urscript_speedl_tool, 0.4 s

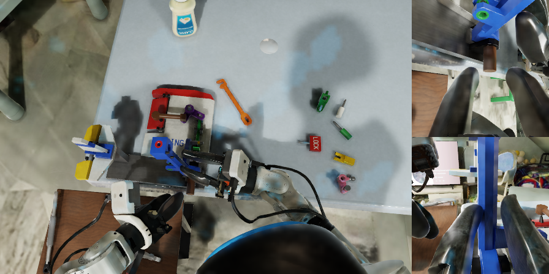R -36 579 162, -97 -9 22, 22 1 97, 26. L -60 599 103, 57 50 65, 71 -70 -7, 23. Camera 661, 0 94 35, 100 0 0

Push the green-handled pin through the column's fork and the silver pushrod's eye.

speedl(in_tool([0.000, 0.000, -0.032, 0.00, 0.00, 0.00]), a=5) # right
rq_move(172) # right
speedl(in_tool([0.000, 0.000, 0.000, 0.00, 0.00, 0.00]), a=5) # left
rq_move(178) # left
